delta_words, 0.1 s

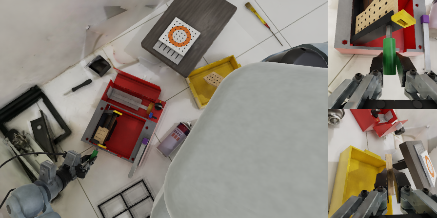R 257 1019 294, -85 46 25, -24 -77 59, 10. L -270 1018 23, 40 80 44, 89 -24 -38, 18. Camera 1200, 0 98 20, 100 0 0

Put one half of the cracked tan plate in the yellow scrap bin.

R right 41 down 28 away 38 tipaway 7 cw 5 tipright 2 close 10 L left 6 up 2 away 2 tipleft 1 close 18
